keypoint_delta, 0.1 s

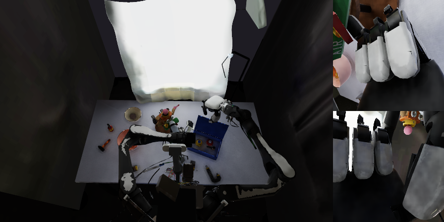R 226 967 564, -51 82 -25, 44 -1 -90, 35, tips 33 105 75, 35 44 80, 22 77 10, 38 76 -3, 52 74 -17. L 14 1078 577, -74 0 68, -1 100 -1, 32, tips 33 -97 74, 33 -39 77, 21 -71 12, 36 -70 -1, 51 -70 -13. Camera 1200, -1 85 53, 100 2 0

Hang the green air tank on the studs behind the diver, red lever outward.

R500500500498501505503500495t500499500i500500500 L496503506499468499498532498
